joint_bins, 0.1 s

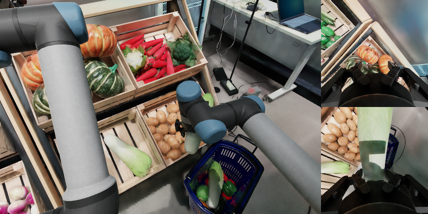R joints -154 -90 93 -94 -102 43, 411 42 780, 11 -18 -98, -30 -94 14, 75. L joints -158 -88 48 -97 -85 -55, 458 608 1201, 65 36 -67, 76 -30 57, 85. Camera -70 142 1459, 69 6 -73, 8 -100 0

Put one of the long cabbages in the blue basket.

119 133 144 108 127 123 114 128 128 128 128 128 128 255
